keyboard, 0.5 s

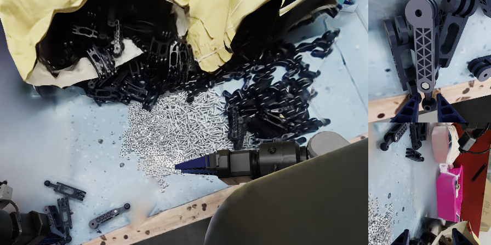R -3 868 183, -95 31 -6, -31 -95 -2, 40. L -274 959 54, 43 90 5, 78 -40 49, 18. Camera 998, 0 95 31, 100 0 0

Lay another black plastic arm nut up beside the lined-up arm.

L> x18
